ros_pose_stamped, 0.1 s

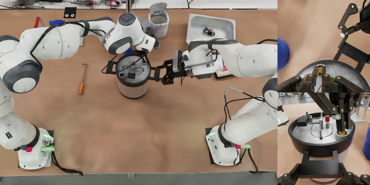R 321 -153 190, 14 84 -53, 99 -16 0, 77. L 387 -85 242, 10 -25 -96, -94 -35 0, 13. Camera -288 -23 1250, 42 -2 -91, -2 -100 2
right_pose: {position: {x: 0.3208, y: -0.1532, z: 0.1904}, orientation: {x: -0.665, y: -0.566, z: -0.371, w: 0.316}}
right_gripper: {position: 0.0773}
left_pose: {position: {x: 0.3866, y: -0.0855, z: 0.2421}, orientation: {x: 0.813, y: -0.566, z: 0.113, w: 0.078}}
left_gripper: {position: 0.0128}

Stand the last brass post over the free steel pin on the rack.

right_pose: {position: {x: 0.3206, y: -0.1533, z: 0.1904}, orientation: {x: -0.665, y: -0.566, z: -0.370, w: 0.316}}
right_gripper: {position: 0.0376}
left_pose: {position: {x: 0.3864, y: -0.0855, z: 0.2645}, orientation: {x: 0.813, y: -0.565, z: 0.113, w: 0.078}}
left_gripper: {position: 0.0003}
